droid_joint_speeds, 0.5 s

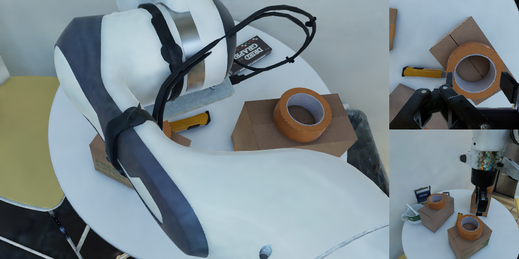R joints 21 -4 -3 -107 -2 103 -4, 513 159 252, 0 -4 -100, -37 93 -3, 62. Camera 152 183 824, 50 -14 -85, -7 -99 12

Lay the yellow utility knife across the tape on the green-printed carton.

[-0.08, 0.12, -0.08, 0.14, -0.03, -0.02, -0.62, 0.29]
